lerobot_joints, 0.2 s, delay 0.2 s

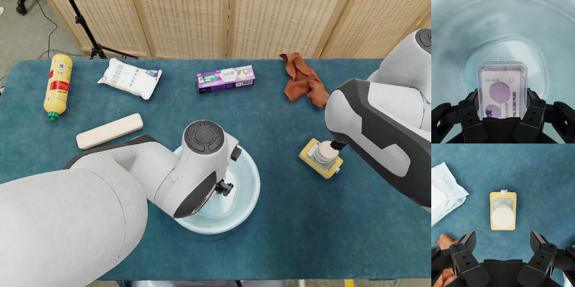R joints -13 9 7 -124 -1 133 79, 553 -301 197, 0 0 -100, -79 62 0, 75. L joints -16 15 -11 -140 5 154 -48, 431 27 70, -1 0 -100, -47 -88 0, 59. Camera 244 -9 852, 37 3 -93, 9 -100 0
{"right_j1.pos": -12.7, "right_j2.pos": 8.8, "right_j3.pos": 7.1, "right_j4.pos": -124.1, "right_j5.pos": -1.3, "right_j6.pos": 132.8, "right_j7.pos": 78.8, "right_grip.pos": 89, "left_j1.pos": -16.4, "left_j2.pos": 14.6, "left_j3.pos": -10.5, "left_j4.pos": -140.1, "left_j5.pos": 5.4, "left_j6.pos": 154.0, "left_j7.pos": -48.2, "left_grip.pos": 70}

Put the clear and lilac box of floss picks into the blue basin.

{"right_j1.pos": -12.7, "right_j2.pos": 8.8, "right_j3.pos": 7.1, "right_j4.pos": -124.1, "right_j5.pos": -1.3, "right_j6.pos": 132.8, "right_j7.pos": 78.8, "right_grip.pos": 88, "left_j1.pos": -17.7, "left_j2.pos": 18.6, "left_j3.pos": -9.2, "left_j4.pos": -139.7, "left_j5.pos": 7.3, "left_j6.pos": 157.7, "left_j7.pos": -50.1, "left_grip.pos": 23}
